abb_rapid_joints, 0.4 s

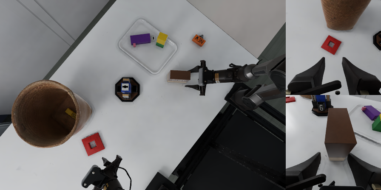R joints -6 99 -6 -49 -51 5, 254 -209 42, 62 48 -62, 60 -80 -2, 65. L joints 5 73 -44 -7 30 6, 323 324 173, 57 3 -82, 4 -100 -1, 42. Camera 335 44 938, 5 -6 -100, -77 -64 0
T_ROB_R: MoveAbsJ [-5.8,98.8,-6.4,-49.3,-51.2,4.8], vmax, fine, tool0;
T_ROB_R: g_MoveTo 65.4;
T_ROB_L: MoveAbsJ [5.3,73.3,-43.8,-7.2,30.0,5.5], vmax, fine, tool0;
T_ROB_L: g_MoveTo 42.3;

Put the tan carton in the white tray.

T_ROB_R: MoveAbsJ [-1.8,102.5,-8.4,-42.9,-53.8,2.0], vmax, fine, tool0;
T_ROB_R: g_MoveTo 65.5;
T_ROB_L: g_MoveTo 42.4;
